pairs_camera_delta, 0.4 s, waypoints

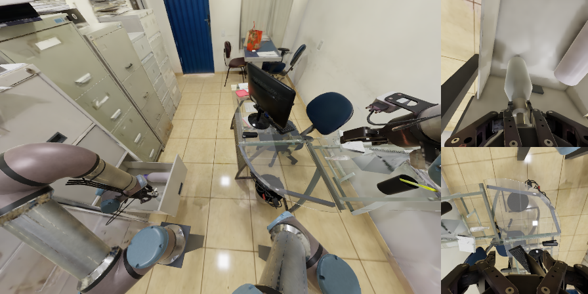R 449 -20 408, 13 14 98, -99 -9 14, 87. L -481 348 908, 60 38 71, -21 -78 59, 28. Camera 771, -5 -59 -80

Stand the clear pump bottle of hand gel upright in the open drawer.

R: grip=+1 | L: position x=+0 y=+2 z=+4 rotation rx=+0.1 ry=+0.0 rz=-0.1 grip=-28
